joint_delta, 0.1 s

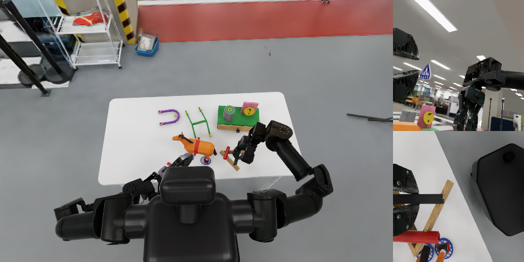R joints -30 -59 35 -100 18 -42 86, 361 -256 120, -8 22 -97, 38 91 18, 16. L joints -7 59 -61 -123 -52 1 39, 314 0 266, 54 -78 32, 4 -35 -94, 17. Camera -96 -15 1280, 47 -2 -88, -3 -100 0

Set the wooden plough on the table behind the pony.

R490517530504573485488484 L500500500500500500500501
